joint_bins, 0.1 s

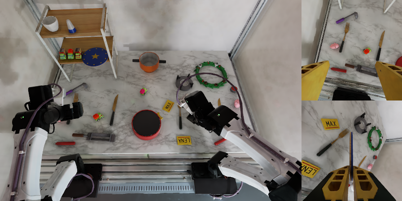R joints 37 58 46 -49 28 -22, 239 -228 169, 61 -12 -78, 58 -60 55, 6. L joints 11 49 51 -58 -1 0, 221 343 199, 55 9 -83, 18 -98 0, 93. Camera -109 -6 850, 50 -1 -86, -1 -100 1

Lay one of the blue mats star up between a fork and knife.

132 136 109 158 148 117 0 128 128 128 128 128 128 255
